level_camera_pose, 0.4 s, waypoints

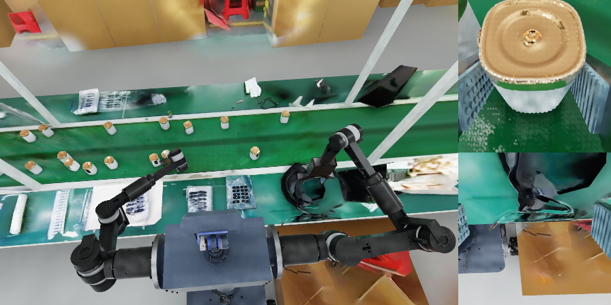R 366 1118 487, 1 100 1, 100 -1 5, 84. L -389 1360 762, -43 70 57, 79 0 61, 49. Camera 1398, -1 87 50, 100 1 0
R592779372501600501600499505084 L403840441457570557579500561049

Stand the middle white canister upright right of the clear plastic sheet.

L420810434477569568595500533042
